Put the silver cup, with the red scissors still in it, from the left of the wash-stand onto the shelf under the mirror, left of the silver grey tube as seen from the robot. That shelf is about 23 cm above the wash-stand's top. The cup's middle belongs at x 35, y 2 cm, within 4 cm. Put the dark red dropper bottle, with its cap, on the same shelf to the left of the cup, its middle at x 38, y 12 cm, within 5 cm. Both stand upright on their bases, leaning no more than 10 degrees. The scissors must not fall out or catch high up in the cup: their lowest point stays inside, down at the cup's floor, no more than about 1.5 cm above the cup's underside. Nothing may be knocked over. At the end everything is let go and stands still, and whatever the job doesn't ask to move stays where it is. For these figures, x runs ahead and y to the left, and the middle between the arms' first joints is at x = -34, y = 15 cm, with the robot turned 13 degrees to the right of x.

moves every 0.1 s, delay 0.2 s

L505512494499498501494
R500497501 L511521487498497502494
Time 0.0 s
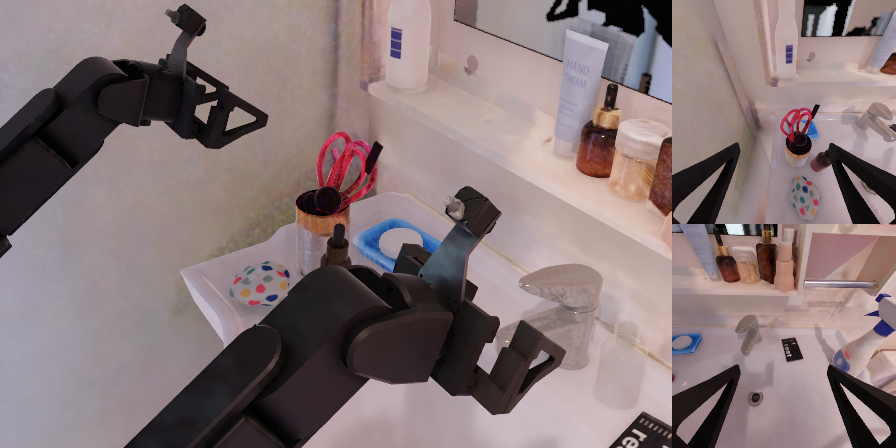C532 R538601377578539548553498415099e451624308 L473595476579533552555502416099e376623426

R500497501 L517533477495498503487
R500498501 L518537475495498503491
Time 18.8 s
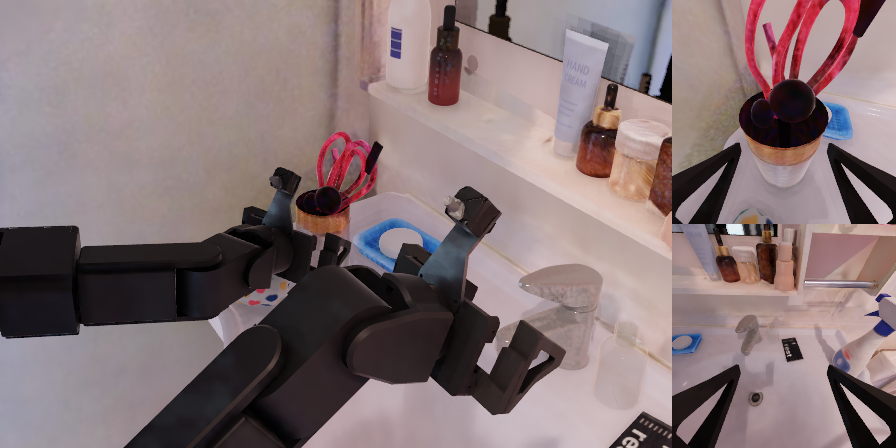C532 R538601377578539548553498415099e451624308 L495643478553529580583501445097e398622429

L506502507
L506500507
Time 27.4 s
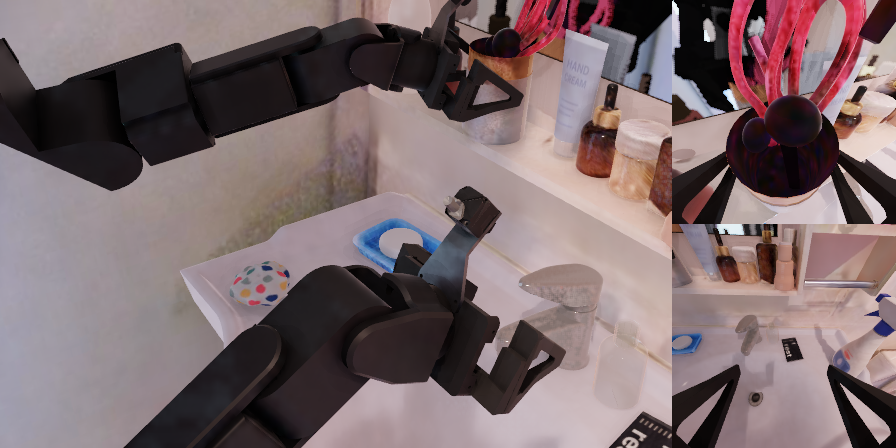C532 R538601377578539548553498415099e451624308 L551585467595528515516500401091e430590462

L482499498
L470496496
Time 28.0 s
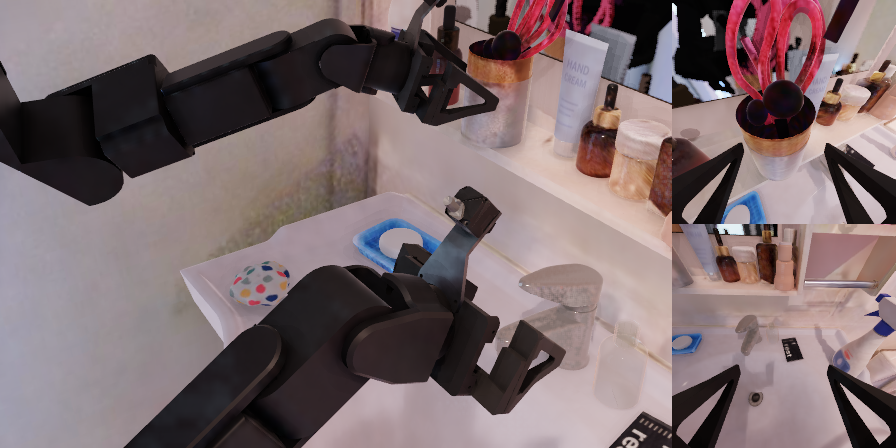C532 R538601377578539548553498415099e451624308 L542585463595529514514499401091e423595462

L471485504
L477493506
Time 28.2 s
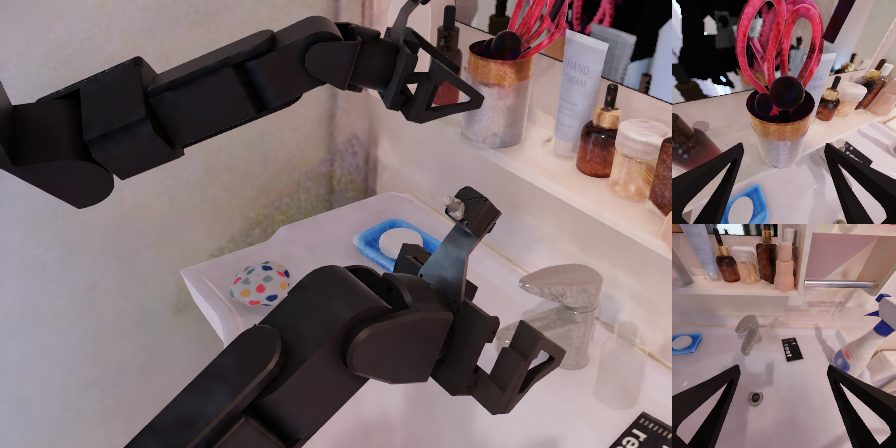C532 R538601377578539548553498415099e451624308 L538583462595529514515499401091e420596463

L476488505
L471481504
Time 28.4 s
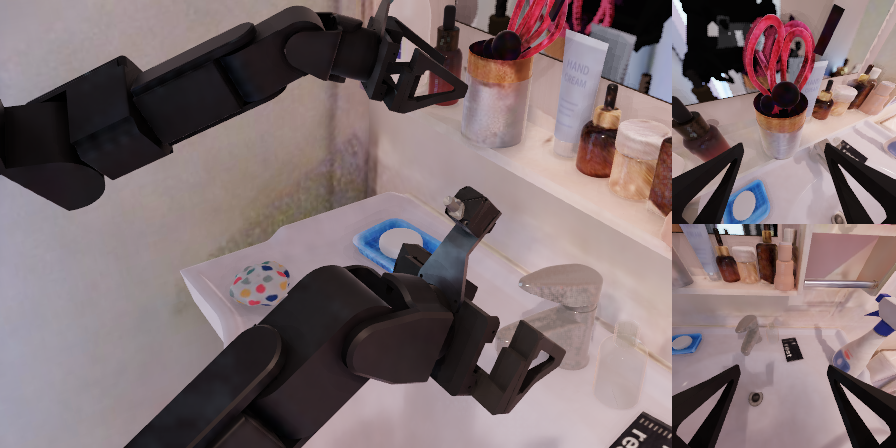C532 R538601377578539548553498415099e451624308 L534580462595528514515499401091e417597464

L477483506
L488492507
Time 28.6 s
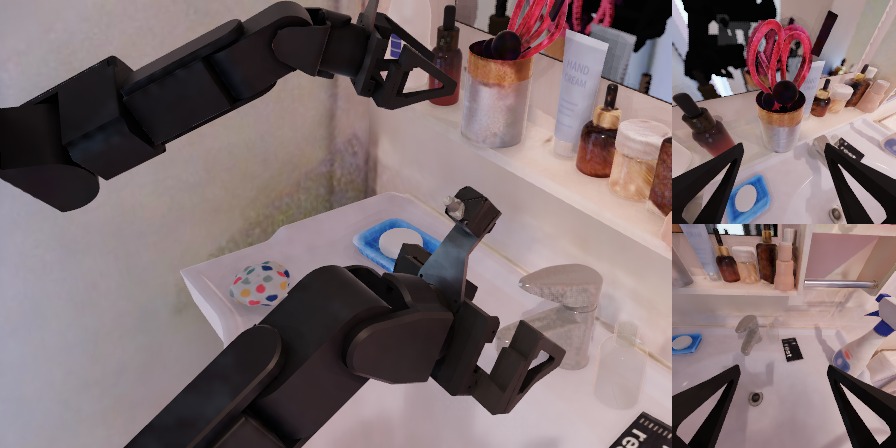C532 R538601377578539548553498415099e451624308 L530578461595529514515499401091e415598464

L495502506
L495503506
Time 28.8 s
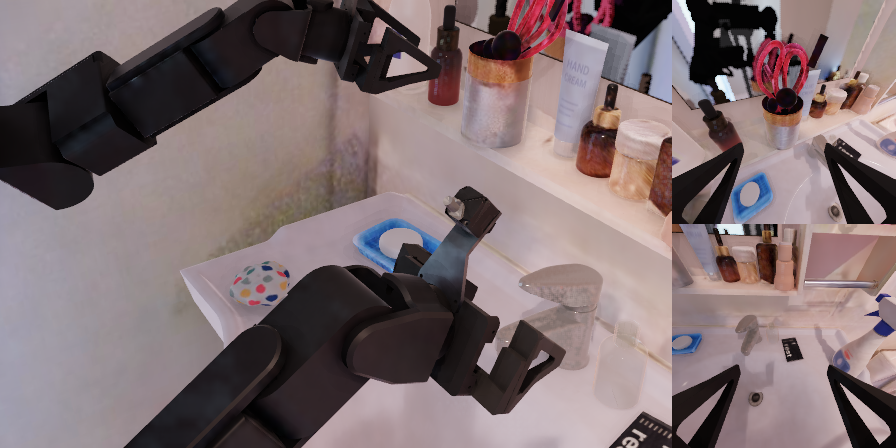C532 R538601377578539548553498415099e451624308 L527574461595528514515499401091e413598465

L495504506
L496503506
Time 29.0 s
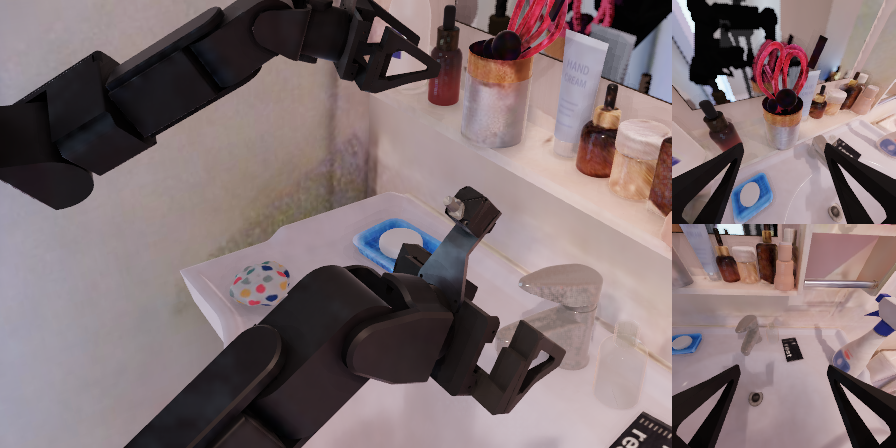C532 R538601377578539548553498415099e451624308 L527574461595528514515499401091e413598465

L496503506
L498501505
L499500502
